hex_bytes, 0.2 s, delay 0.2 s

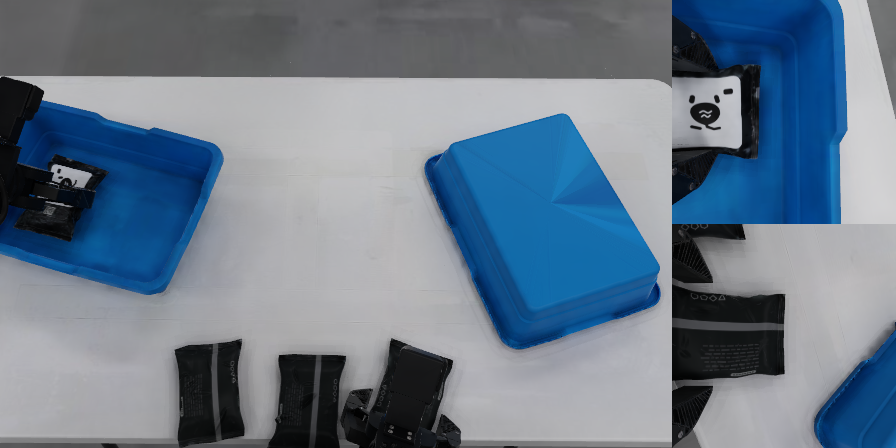R 87 834 173, 18 84 51, 94 0 -34, 89. L -398 829 490, 11 90 43, 96 2 -29, 66. Camera 845, 0 89 46, 100 0 0

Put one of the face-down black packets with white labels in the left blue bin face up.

7FC7FF80680080080028E800800800800800800C42
